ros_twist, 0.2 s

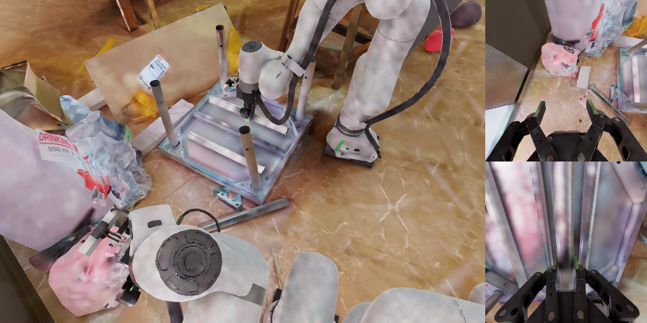R 407 -289 96, 0 1 -100, -10 -99 -1, 32. L 351 441 412, 50 0 -87, 0 -100 0, 85. Camera 100 490 1024, 22 -50 -84, -92 -40 0

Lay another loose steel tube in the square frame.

right_twist: {linear: {x: 0.010, y: -0.002, z: -0.087}, angular: {x: 0.00, y: 0.01, z: -0.01}}
right_gripper: {position: 0.000}
left_twist: {linear: {x: 0.000, y: 0.000, z: 0.000}, angular: {x: 0.00, y: 0.00, z: 0.00}}
left_gripper: {position: 0.086}
